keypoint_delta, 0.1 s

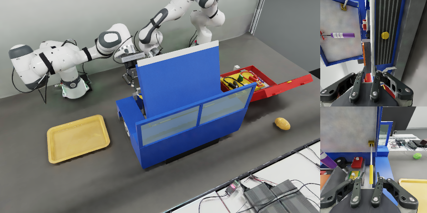R -112 771 894, 32 66 -68, -91 0 -42, 42. L 84 873 1156, 60 20 -77, -11 98 17, 28. Camera 1077, 0 71 70, 100 0 0

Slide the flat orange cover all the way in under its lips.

R500500500504500502496500498 L520461500468532500473546488
